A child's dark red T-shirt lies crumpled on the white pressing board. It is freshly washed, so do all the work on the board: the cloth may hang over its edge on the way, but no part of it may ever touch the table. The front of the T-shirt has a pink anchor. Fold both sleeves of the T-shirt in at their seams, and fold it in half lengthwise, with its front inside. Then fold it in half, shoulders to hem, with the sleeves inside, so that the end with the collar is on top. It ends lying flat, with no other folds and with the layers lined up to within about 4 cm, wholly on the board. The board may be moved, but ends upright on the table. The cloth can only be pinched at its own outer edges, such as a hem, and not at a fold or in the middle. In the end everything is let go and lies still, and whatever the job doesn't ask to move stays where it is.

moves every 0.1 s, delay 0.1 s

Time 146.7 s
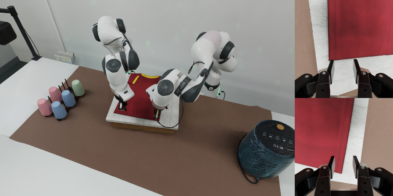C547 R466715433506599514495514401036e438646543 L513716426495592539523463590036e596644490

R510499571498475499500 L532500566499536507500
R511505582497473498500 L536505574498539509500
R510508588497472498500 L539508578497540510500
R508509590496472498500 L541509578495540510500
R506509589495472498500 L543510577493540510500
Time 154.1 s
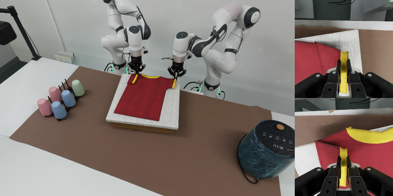C547 R480725523504600498594496465012e440631636 L551726509499600502595502469012e657633559

R486440500497491486490 L503442478500507505490
R485438500497489483490 L503439476500507506490
R485437500497488481490e455510512 L503439475501508506490
R484436496499489479490e451504498 L503438475504506509490
R483436492502490479490 L503438475507504511490
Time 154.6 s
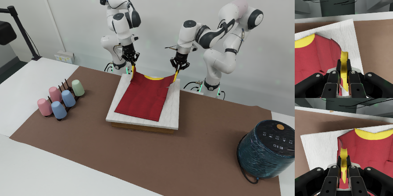C547 R475705523524597494594475477012e431635643 L551705503491599506592510461012e661634558

R479436484506493479490 L503438475513499515490
R475435476509495480490e465484455 L502437477519496518490e514498471
R475433468513497480490e470478440 L500436479524494522490e517498466
R476433460517497479490 L498436480528492524490
R477435455519498480490 L497436481530491524490
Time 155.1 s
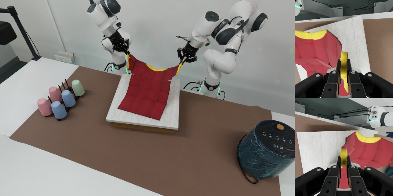C547 R466677520558581503580443483012e413635635 L553677492465590527586542471012e666634552

R476437450521499481490e495471411 L496437481531490523490
R478441450523502483490e502474411 L494440480532488520490e509499467
R480442452525504483490 L492443480534487518490e507498468
R484444457529508484490 L489446482537484514490
R487445461532510486490 L487448483540483511490
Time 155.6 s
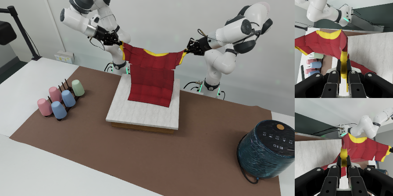C547 R458652508583552521556424465011e407629613 L554651486435557550569572507012e671636545

R489447464535512487490e521489442 L487451484541482508490
R491450466537512488490e520492451 L488452484542482506490
R493451468537513487490 L488453483543482506490
R494451471537512487490 L489454481543481506490
R495456476538514488490 L490461483543479505490
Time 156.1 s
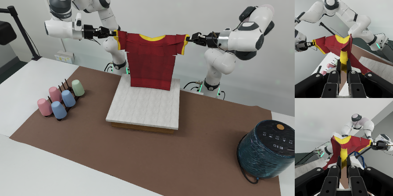C547 R453631498596514522526436428011e409627599 L552628481418519554552565555012e673637544

R497461480538514489490 L492469487544478504490
R500471487539517491490 L495480496544477501490
R502479493540519492490 L498488503543476499490
R504487505541521493490 L501499509543475495490
R503491515541522494490 L503507512543475494490
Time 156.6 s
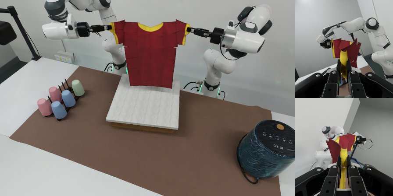C547 R452620491600493501499474403011e410628608 L550615478406493533529528591012e675642556

R503494520541523494490 L504513513543474493490
R504497522541523494490 L504516513543474493490
R504501521541524495490 L505517511543474492490
R505504518541524496490 L506516510542474492490
R505506518541524499490 L507514511541474491490
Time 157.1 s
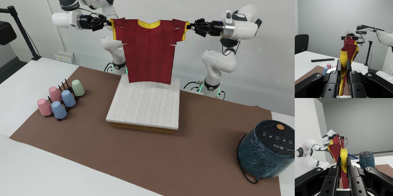C547 R452616498595494468470524407011e415634634 L550615484400496499500477597012e671656581

R504508518542523501490 L507514512540474489490
R504510521542522506490 L508514515539476485490
R503511522543521510490 L509512517539477482490
R503510525543519513490 L509508522538480480490
R503508526544518514490 L509505524538481478490
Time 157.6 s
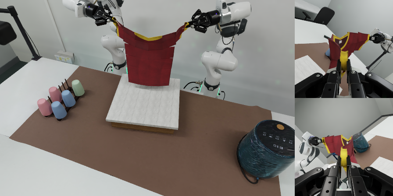C547 R455618508584521449449561440011e429640650 L551619494406524477467440573012e658667598

R502505526544517515490 L507502523538482477490
R500504525545517516490 L506500523537482476490
R499504523545517517490 L504499520537483476490
R498503521545517517490 L503497517538483475490
R497503516545516519490 L502496515536485477490
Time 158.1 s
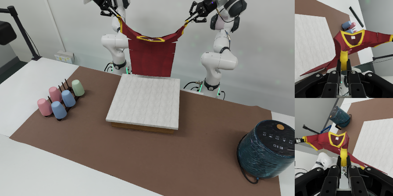C547 R460619526569559458430570485011e440640651 L554622511424562481436431533012e647663599

R495503513544515522490 L502495515535487479490
R494504511542512526490 L503495515532489482490
R494503511540510528490 L504497517529491485490
R493502509536508529490 L504498515524493489490
R492500507532506528490 L504500515521494492490
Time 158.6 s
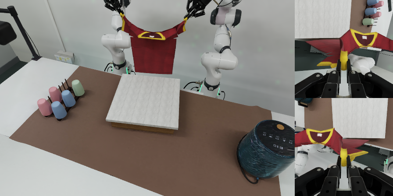C547 R462623539544589489413545521011e442632638 L555622522441581502419441502012e643650591

R491498502525506523490 L502499512517496495490
R491497498520505519490 L500499511514497497490
R491496493513505513490 L499497505510497499490
R490496490508505509490 L498496500508497500490
R490497489506506506490 L498495497506497501490e509492489
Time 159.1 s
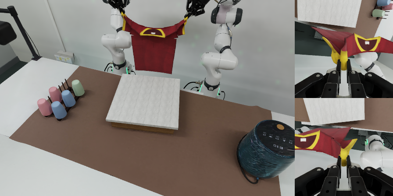C547 R463623543526596508407523527011e443627626 L556624527446583511416446494012e643647588

R491498489505506505490 L498495496506498501490
R491498489504506505490 L498495495505498501490
R491499488504505505490 L498495494505498501490
R494499489504504504490 L498495493504498501490
R497499490503503502490 L498495494503498501490
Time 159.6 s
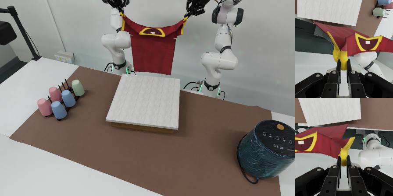C547 R461623542523597510407519531011e443626624 L556623527445583514416446491012e644646587

R498499493 L499497496
R499499497 L500498498
hold
R500499503
R500500503
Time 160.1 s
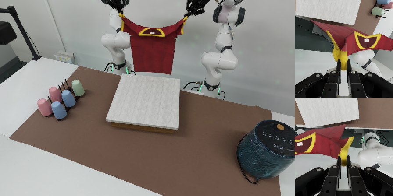C547 R460622540522597511407518533011e442625620 L555622526445582515417446489012e645645585

R500501503 L501502500
R500502503 L501503500
R500502503 L501503500
R500502503 L501503500
R500502503 L501503500
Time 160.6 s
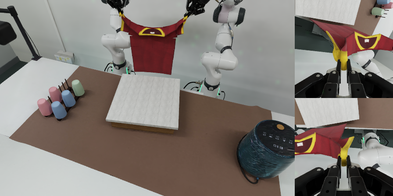C547 R460622540522597511407518533011e442625620 L555622526445582515417446489012e645645585

R500502502 L501503500
R500502502 L501503500
R500503501 L501503500
R500503500 L501503499
R500502499 L500503499
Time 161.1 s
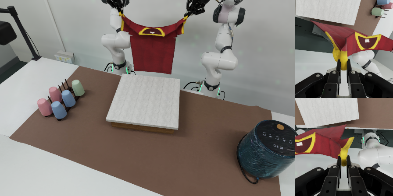C547 R460622541522597511407518534011e442625621 L556622526445582514417446489012e645645585

L500503499
L499502499
hold
hold
hold
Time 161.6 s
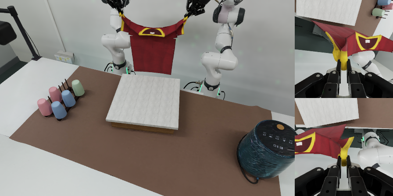C547 R460623541522597511408518534011e442625621 L556623526445582514417446489012e645645586

hold
hold
hold
hold
hold
hold
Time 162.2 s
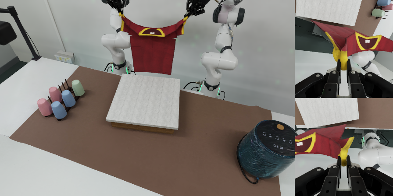C547 R460623540523597511407518533011e442625621 L556623526445582514417446489012e645645586

hold
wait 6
R500505500 L500504500
R500510499 L500509499
R500520497 L500520497
R499529496 L500528495
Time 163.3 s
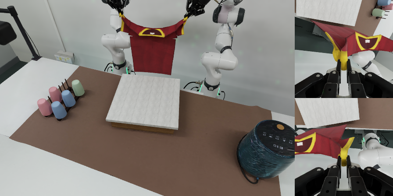C547 R460623540523597511407518533011e443625621 L556623526445582514417446489012e645646586

R498533490 L499532488
R496534485499500501490 L498533481498500500490
R494528473 L497527469
R492522464498500502490 L496521459497500500490
R491518454 L495517450
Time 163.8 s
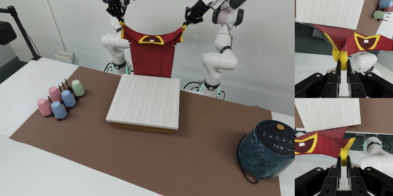C547 R460634532523597508408520533011e443626623 L554634518444582513417445490012e644647588

R490516446499500502490 L494515444498500499490
R490518438499499502490 L492518439498501498490
R489521434 L490520437
R490525433500499502490 L489525437499502498490
R491527434 L488529438499502497490
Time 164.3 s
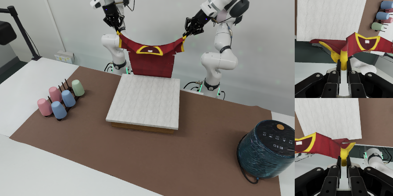C547 R456642512523597504407520532011e442624615 L552641496443582508418444492012e640642583

R492530435500499502490 L488533440499502497490
R493532437500499502490 L488536443499502496490
R494535439499499503490 L488539444499502496490
R495537440 L488540445499502495490
R496540442500499503490 L488542446499502494490
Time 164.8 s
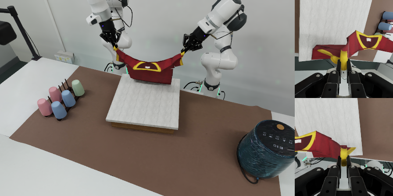C547 R453655489521598501407520531011e440622601 L548655474445583506416445494012e635634573

R497542443 L488543447499502494490
R497544443500499503490 L487544448499502493490
R498545443500499503490 L487545448499502493490
R499545443500499504490 L486545448499502492490
R499546444500499504490 L486545448499502492490
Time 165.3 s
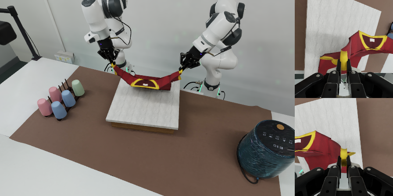C547 R450671470518598499407518531011e439623588 L545671454451587502413451496012e629628560

R500546443500499504490 L485545449500503491490
R500545442501499504490 L484544449500503491490
R500546442501499504490 L482544449500503490490
R499547442501499504490 L481544448500503489490
R500549444501500505490 L481546451501502488490
